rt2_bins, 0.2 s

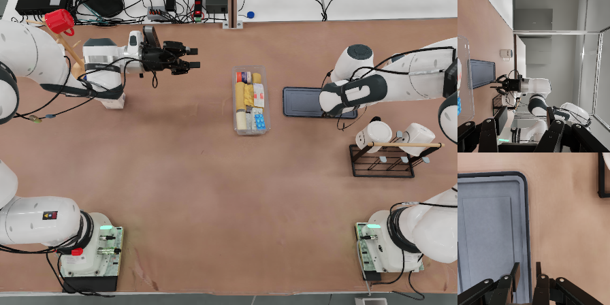R 465 -358 50, 0 -3 -100, -100 6 0, 26. L 530 134 305, 2 -100 0, 0 0 100, 61. Camera -85 18 1038, 36 1 -93, 0 -100 -2

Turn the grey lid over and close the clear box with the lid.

0 128 128 121 129 128 128 181 128 128 128 128 128 128 82
